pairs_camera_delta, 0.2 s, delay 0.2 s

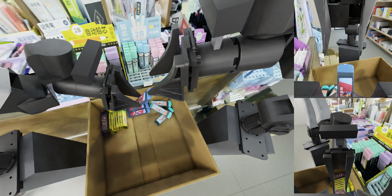R 16 -37 258, -95 9 30, 7 -87 49, 55. L -29 7 328, 98 13 18, -2 87 -50, 27. Camera 519, 0 -48 -88

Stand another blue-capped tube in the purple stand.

R: position x=-7 y=+20 z=+25 rotation rx=-0.1 ry=+1.7 rz=-3.0 grip=+1 | L: position x=-1 y=-7 z=-16 rotation rx=+0.4 ry=+2.3 rz=+0.0 grip=-10
